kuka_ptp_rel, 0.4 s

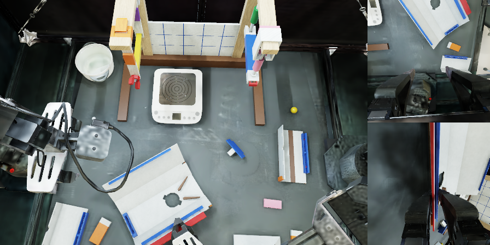R joints 34 44 -17 -51 74 23, -163 36 41, 63 40 -67, 56 37 75, 9. L joints -18 -28 17 2 91 -18, -58 242 279, -1 -16 -99, -100 1 1, 57. Camera -183 23 836, 36 2 -93, 5 -100 0

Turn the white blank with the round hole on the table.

R: PTP_REL {A1 -0.12, A2 0.35, A3 -0.07, A4 -0.10, A5 -0.24, A6 0.13}
R: GRIP(0.0)
L: GRIP(58.1)
